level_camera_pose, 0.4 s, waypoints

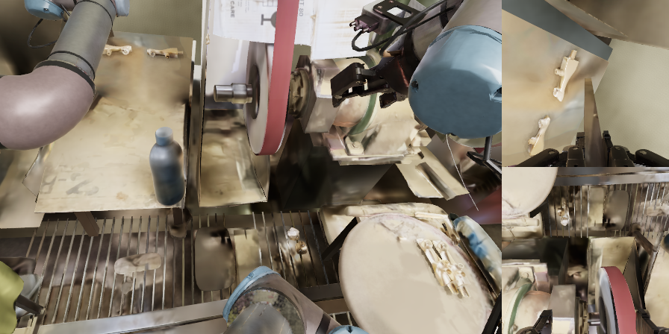R 235 298 411, -7 88 47, -99 -1 -14, 88. L -425 458 998, 4 70 72, -49 -61 62, 21. Camera 722, 12 77 62, 99 -15 0
R559574353493588547401499486088 L394614500504570572451439562021

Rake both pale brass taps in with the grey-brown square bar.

L392619501502568573424453545000
